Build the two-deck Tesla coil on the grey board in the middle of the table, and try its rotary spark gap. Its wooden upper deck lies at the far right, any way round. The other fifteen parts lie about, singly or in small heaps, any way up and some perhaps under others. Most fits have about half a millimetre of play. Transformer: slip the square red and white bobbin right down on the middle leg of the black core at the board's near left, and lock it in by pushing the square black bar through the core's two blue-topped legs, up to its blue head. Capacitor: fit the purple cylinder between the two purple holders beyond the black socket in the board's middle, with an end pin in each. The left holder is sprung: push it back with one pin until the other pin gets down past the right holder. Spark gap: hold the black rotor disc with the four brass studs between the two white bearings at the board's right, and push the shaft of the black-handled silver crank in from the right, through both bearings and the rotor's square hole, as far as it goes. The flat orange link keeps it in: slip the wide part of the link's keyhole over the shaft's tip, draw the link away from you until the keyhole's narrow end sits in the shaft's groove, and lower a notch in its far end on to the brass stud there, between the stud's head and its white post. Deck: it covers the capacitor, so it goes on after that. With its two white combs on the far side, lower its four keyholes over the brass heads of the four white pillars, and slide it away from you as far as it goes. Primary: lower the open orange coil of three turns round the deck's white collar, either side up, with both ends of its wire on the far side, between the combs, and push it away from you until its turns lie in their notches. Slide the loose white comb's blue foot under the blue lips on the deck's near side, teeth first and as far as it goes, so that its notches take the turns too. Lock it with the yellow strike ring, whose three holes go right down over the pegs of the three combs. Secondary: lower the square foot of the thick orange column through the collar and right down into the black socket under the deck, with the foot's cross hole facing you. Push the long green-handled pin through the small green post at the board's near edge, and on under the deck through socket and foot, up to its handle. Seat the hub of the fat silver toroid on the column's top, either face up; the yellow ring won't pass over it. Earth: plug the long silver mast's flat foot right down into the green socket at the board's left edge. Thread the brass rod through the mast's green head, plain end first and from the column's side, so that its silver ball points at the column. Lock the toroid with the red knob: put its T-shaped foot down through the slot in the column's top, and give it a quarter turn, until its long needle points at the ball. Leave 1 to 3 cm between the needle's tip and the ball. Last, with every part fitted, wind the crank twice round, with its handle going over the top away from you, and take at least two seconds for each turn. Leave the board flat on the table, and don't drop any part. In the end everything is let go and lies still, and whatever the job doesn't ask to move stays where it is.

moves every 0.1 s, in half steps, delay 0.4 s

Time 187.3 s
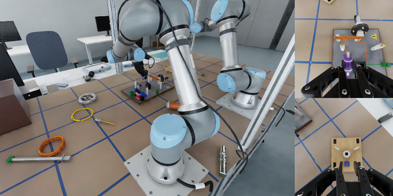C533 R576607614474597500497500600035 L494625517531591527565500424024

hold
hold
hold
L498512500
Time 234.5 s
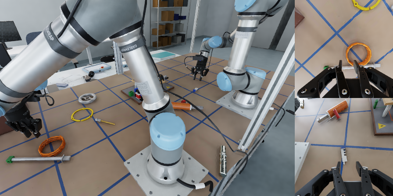C533 R600629514474585454425512565048 L372623361500600506600500496038

R513500498502494513500
R506500499501496508500
R504500499
hold
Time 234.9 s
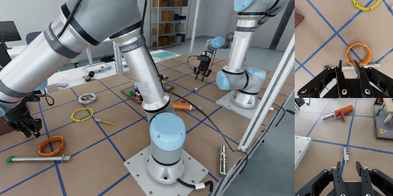C533 R603629514467582454420503560048 L372623361500600506600500496038

hold
hold
hold
L502512502500500500485
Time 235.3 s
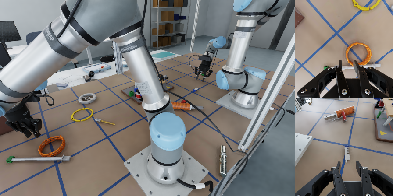C533 R604629514465581453419500559048 L372623361500600506600500496038

L502524502500500500485
L503534505500500500485
L503536505
L503540505500500498495
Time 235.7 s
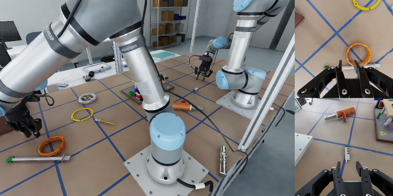C533 R604629514465581453419499559048 L372623361500600506600500496038

L503540505
L501542504
L501542504
L501540504
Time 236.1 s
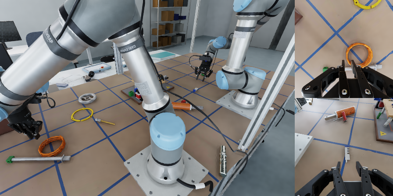C533 R604629514465581453419499559048 L373626361500600506600500496022

L501538504
L501534504
L501528504
L501526504
